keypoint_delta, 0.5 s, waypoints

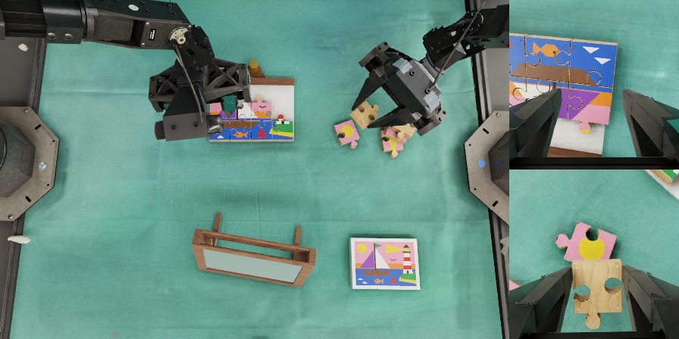R 187 608 214, -52 80 -31, -64 -13 76, 35. L -73 608 214, 14 96 -22, -99 13 -8, 43. Camera 664, 0 98 19, 100 0 0

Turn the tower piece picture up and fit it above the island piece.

R474463427447500614470460582 L451483443629488564606419582
